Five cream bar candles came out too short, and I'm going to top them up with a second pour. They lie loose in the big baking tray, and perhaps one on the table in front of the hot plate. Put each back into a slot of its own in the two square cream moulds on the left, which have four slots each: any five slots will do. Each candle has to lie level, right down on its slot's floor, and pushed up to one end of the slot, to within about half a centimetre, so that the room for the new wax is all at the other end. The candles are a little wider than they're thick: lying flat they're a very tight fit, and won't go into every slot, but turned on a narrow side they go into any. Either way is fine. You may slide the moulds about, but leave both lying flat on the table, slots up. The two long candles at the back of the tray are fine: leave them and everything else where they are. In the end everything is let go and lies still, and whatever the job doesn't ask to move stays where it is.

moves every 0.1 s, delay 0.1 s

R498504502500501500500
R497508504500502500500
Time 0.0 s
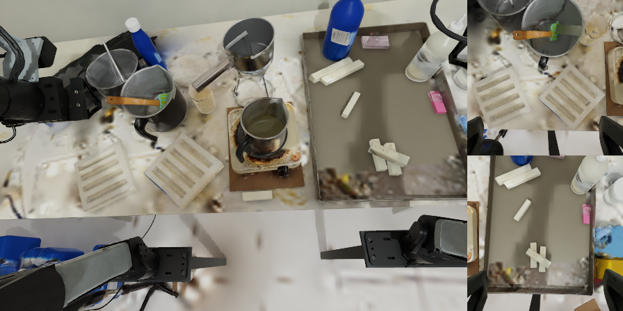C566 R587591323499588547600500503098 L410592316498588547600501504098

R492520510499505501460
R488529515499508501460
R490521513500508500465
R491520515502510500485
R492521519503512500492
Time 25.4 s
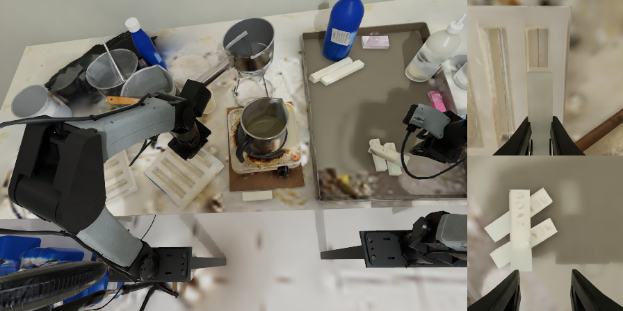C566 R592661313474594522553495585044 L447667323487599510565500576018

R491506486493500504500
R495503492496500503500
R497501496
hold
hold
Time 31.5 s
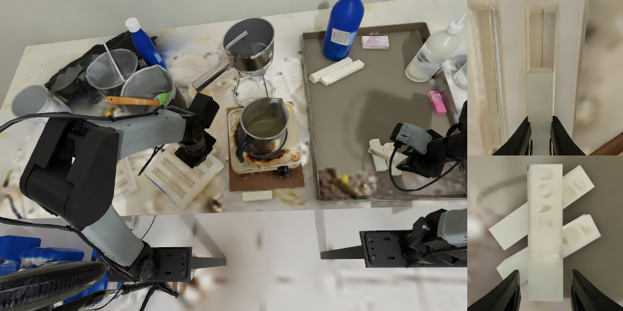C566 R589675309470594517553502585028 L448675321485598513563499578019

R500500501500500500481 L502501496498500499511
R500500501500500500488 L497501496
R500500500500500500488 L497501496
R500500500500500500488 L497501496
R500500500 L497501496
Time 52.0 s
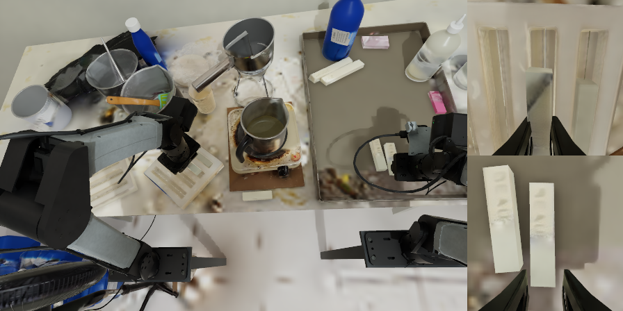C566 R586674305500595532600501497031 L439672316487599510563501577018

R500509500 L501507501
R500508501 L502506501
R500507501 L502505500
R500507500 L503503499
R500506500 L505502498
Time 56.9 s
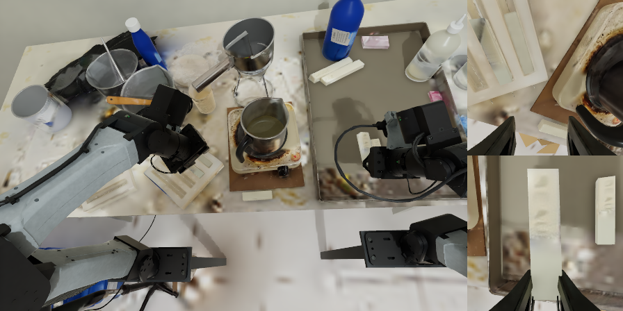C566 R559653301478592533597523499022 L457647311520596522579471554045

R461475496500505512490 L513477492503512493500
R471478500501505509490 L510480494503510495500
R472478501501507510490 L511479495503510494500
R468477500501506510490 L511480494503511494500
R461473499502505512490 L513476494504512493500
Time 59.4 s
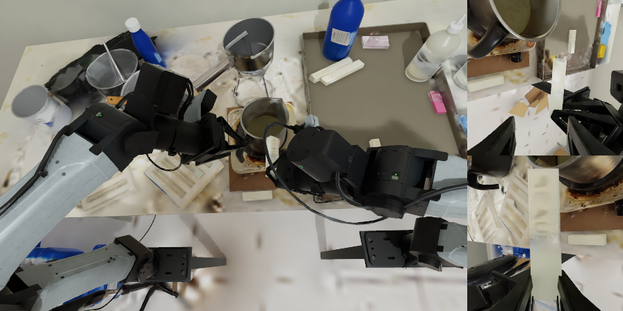C566 R501629291440573533576565494022 L485619302566574512574433504045

R485483509504503506490 L507495506504503497500
R485483510504503506490 L507496506504503497500
R483483510504503506490 L508497506504503497500
R482483509504503506490 L509497506504503497500
R485484509504503506490 L507498506503503498500
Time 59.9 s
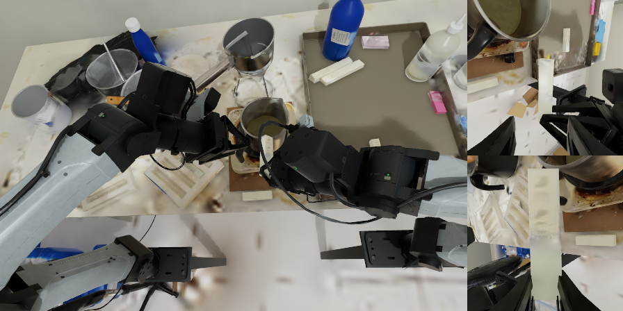C566 R497628291439572533574566493022 L487617302569572512572431500045

R488485509504503505490 L505499506503502498500
R491485509505503505490 L503498506503501499500
R491486509504502504490 L502497506503501499500
R492486509504502504490 L501497506503501499500
R492486508504502504490 L501498506503501499500
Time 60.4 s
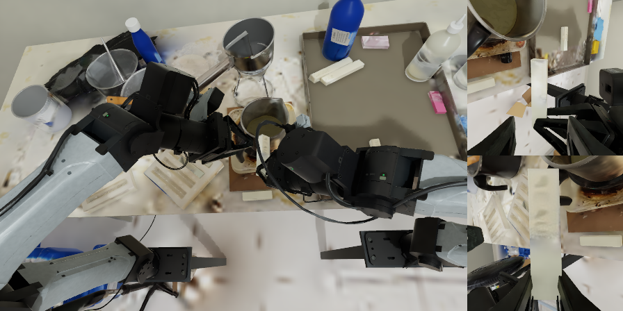C566 R496627291438571534573568493022 L488618302569571511572430499045

R493488508504502504490 L501497505503501499500
R496492505503502503490 L501498504
R498497503 L501498503
L501498502
hold
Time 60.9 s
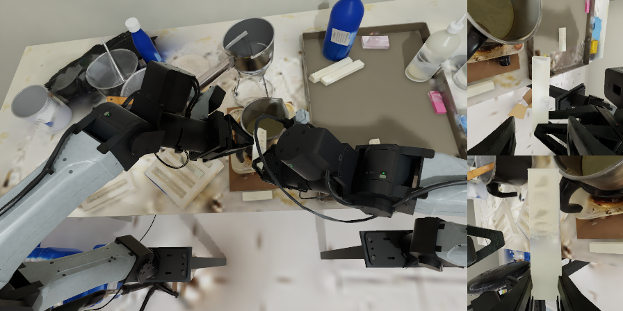C566 R494624293436567538571570494022 L489617302570570512571430497045

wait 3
L501504501
L503508502501500500500
L507514503
L508519501501500501500
L507523501
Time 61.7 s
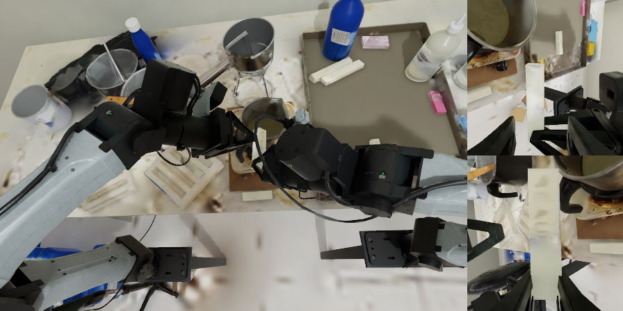C566 R494624293436567538571570494022 L491618304571569514570429494045

L505522499500499502500
L505518501500498502500
L504516500500497502500
L505515500499497502500
L504517499498497503500
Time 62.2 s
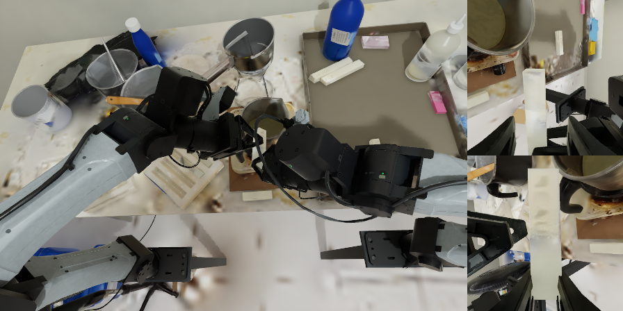C566 R494624293436567538571570494022 L494621304572568514569428492045

L503515499498497503500
L502513498498497503500
L499511498498497503500
L498511498498497503500
L497512499497497503500
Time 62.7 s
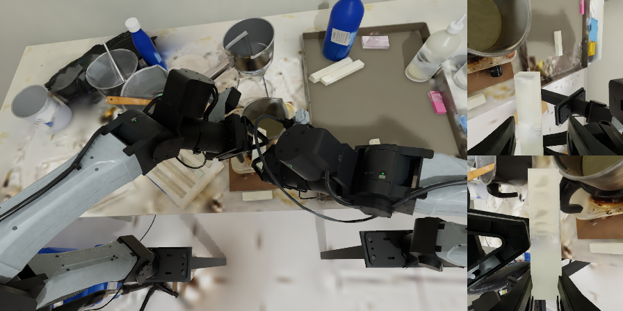C566 R494624293436567538571570494022 L496622304572568514570429492045

L497511498497497503500
L497511498498498503500
L497510498498498503500
L497510498498498502500
L497508498
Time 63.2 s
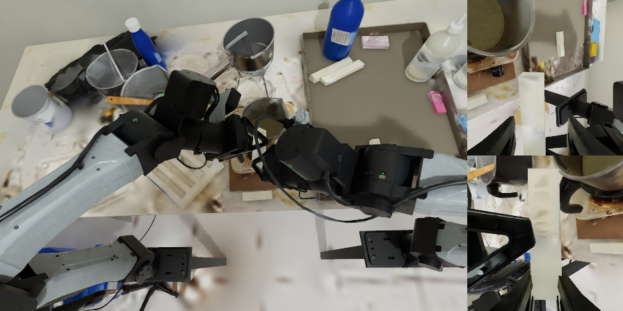C566 R494624293436567538571570494022 L495623304570570514571430494045

L498505499
hold
hold
hold
hold
L500499500500500500463
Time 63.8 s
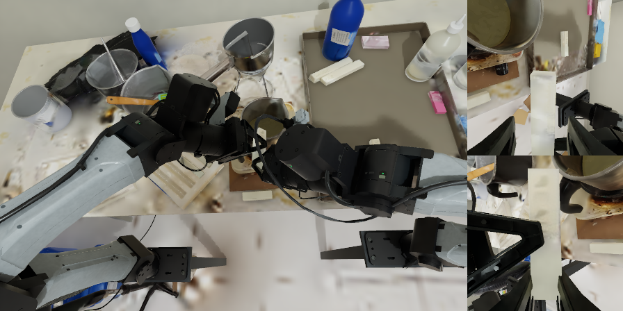C566 R494624293436567538571570494022 L495625304570570514571430495045

L500499500500500500463
L500499500500500500480
L500500500500500500491
L500500500500500501491
L499500500500500501491
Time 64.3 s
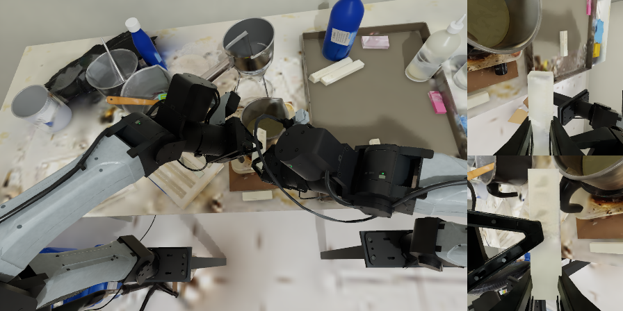C566 R494624293436567538571570494022 L495624304570570514571430495017

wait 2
R500500500500500499521
R500500500500500499521
R500500500500500499516
L501498500
L502498500
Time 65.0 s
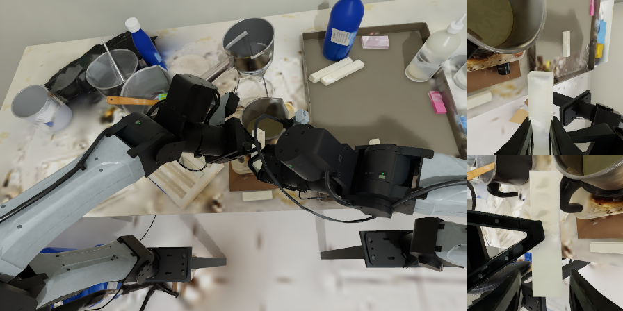C566 R494624293436567538571571494042 L494625304569571514572431496017

L502497500
R503500499 L502497500
R505498498 L502497501
R510491495 L502497501
R515484492 L502497501
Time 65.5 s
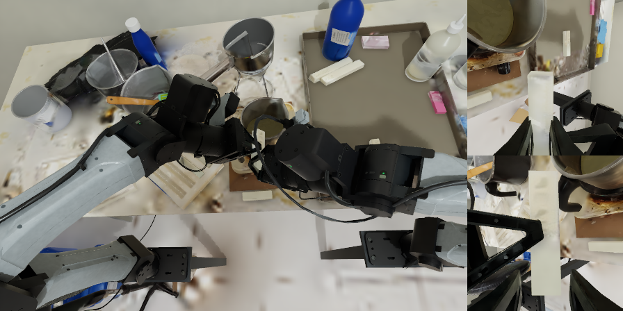C566 R495625292437569537572569494042 L495625304569571514572431496017

R525482492501500498500 L499496500
R533484494501500496500 L497494500
R541498500501500492500 L492492500500500500490
R546511505500499489500 L489489499499499500490
R545518507500499488500 L486487499
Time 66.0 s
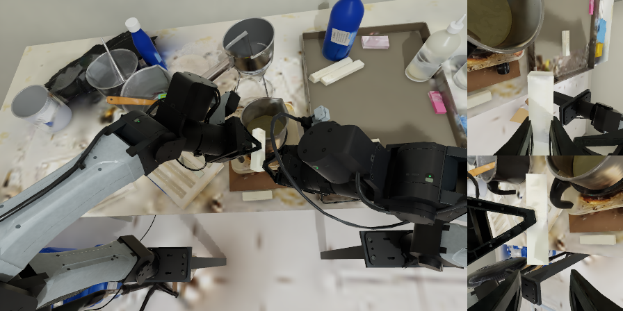C566 R503618290438569538573568495042 L494624304569571514573431495017

R545527505499497486500 L481490499499496502490
R545532503498495485500 L478492499499495503490
R546533504498495485500 L476495498498494504490
R536527501498495488500 L479497500499495504490
R534526499498494489500 L477503501498493506490
